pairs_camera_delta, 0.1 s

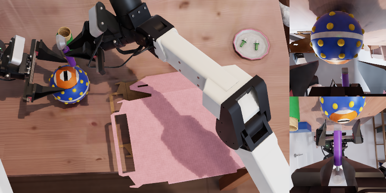R -176 -107 803, -93 26 28, 11 88 -45, 16. L -211 -55 871, 94 14 32, 0 -92 40, 79. Camera 885, 0 -39 -92

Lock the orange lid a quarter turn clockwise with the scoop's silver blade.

R: position x=-10 y=+10 z=-4 rotation rx=+1.5 ry=-3.3 rz=-2.4 grip=-16 | L: position x=+0 y=+0 z=+0 grip=-1
